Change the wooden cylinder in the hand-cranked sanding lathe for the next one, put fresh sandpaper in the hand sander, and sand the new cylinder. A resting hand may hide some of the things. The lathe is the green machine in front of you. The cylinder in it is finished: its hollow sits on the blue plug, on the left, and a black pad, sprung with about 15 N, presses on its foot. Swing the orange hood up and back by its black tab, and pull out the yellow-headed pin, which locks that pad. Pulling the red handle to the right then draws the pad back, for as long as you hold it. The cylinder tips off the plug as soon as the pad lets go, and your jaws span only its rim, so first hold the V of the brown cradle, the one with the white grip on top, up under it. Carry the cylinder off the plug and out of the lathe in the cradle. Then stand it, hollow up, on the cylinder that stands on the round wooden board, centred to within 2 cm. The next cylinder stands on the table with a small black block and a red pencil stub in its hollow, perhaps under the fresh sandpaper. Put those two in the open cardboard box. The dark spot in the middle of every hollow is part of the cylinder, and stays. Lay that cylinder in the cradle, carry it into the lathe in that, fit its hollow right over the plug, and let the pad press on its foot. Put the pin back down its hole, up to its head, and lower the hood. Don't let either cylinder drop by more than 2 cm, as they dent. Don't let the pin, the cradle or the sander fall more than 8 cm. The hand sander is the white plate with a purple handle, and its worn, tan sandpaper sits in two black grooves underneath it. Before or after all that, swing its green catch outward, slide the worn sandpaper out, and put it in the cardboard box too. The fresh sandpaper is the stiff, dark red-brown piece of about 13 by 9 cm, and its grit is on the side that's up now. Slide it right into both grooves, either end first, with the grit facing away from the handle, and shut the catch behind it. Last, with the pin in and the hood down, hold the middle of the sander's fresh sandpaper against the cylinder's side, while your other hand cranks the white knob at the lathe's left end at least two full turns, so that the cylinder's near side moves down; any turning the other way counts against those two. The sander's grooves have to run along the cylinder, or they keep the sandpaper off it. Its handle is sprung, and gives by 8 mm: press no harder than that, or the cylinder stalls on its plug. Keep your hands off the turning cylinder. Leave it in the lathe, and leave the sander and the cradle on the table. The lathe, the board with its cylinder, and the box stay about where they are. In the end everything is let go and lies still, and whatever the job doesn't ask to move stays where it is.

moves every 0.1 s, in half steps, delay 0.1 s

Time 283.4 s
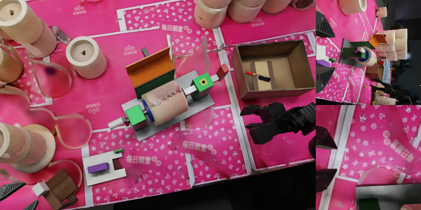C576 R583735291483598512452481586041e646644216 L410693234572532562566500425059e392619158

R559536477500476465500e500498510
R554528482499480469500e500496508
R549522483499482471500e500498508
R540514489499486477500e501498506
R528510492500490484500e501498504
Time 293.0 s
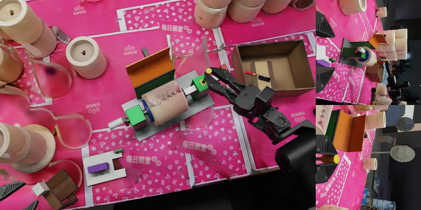C576 R539695324432527568571500570018e621676201 L410693234572532562566500425059e392619158

R498508500
R500506500
R500506500
R500508502
R500510500
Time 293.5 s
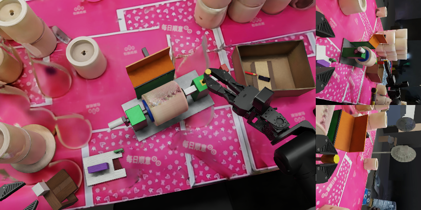C576 R539697324432527568571500570018e621677201 L410693234572532562566500425059e392619158

R500508500
R500508500
R500510500
R500510500
R498510500
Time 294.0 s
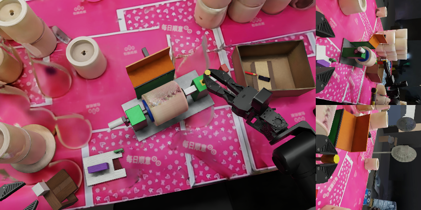C576 R539699325432527568571500570018e620677201 L410693234572532562566500425059e392619158

R498508500
R501512496497500497490
R503514495493500494490
R503510495493498494490
R500510498500498498490
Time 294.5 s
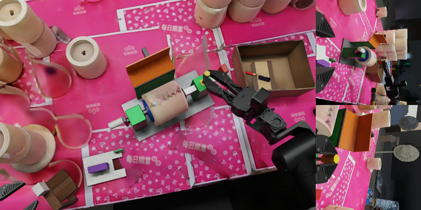C576 R539700324433529568571500570018e620677201 L410693234572532562566500425059e392619158

R498512501506500501490
R498514500
R501512496497500497490
R503510495495500497490
R501510496499498498490
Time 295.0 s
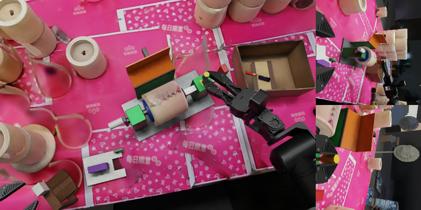C576 R539702324433529568571500570018e620677200 L410693234572532562566500425059e392619158

R500512500502498500490
R500514500
R500512500
R500510500
R500510500
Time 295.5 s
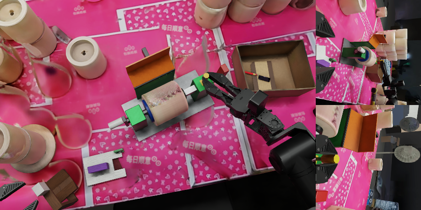C576 R539705324432529568571500571018e619677201 L410693234572532562566500425059e392619158

R500508500
R500508500
R500508500
R500508498
R501510496
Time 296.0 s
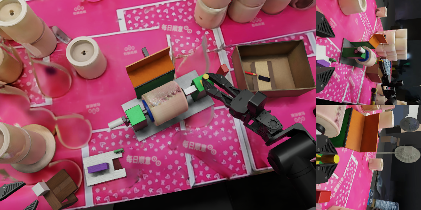C576 R539707324432528568571499571018e619678200 L410693234572532562566500425059e392619158

R503512495
R503514495
R503514497
R501518496500500500490
R500518498502500500490
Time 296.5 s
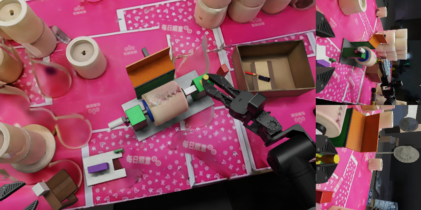C576 R539708324432527568571499571018e618678200 L410693234572532562566500425059e392619158

R500516500
R498514500500500502490
R499512498
R499510498
R499510498
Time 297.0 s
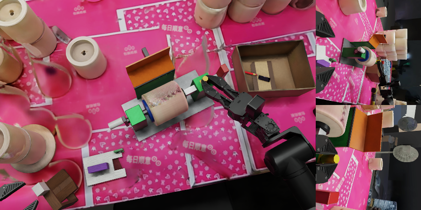C576 R539711324432526569571500570018e617679199 L410693234572532562566500425059e392619158

R499510498
R499508498
R499508498
R499510498
R500510498497500497490
